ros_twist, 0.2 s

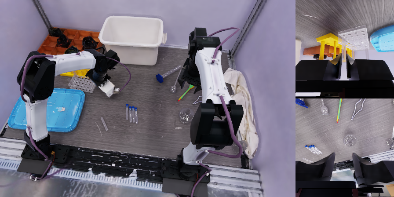R 293 -283 206, 25 -9 -96, -33 -94 0, 51. L 399 200 71, 26 39 -89, -84 54 -1, 11. Camera -171 -168 828, 53 7 -85, 13 -99 0

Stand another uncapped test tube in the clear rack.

right_twist: {linear: {x: 0.000, y: 0.000, z: 0.000}, angular: {x: 0.00, y: 0.00, z: 0.00}}
right_gripper: {position: 0.050}
left_twist: {linear: {x: 0.002, y: -0.001, z: -0.023}, angular: {x: 0.01, y: 0.01, z: 0.00}}
left_gripper: {position: 0.000}
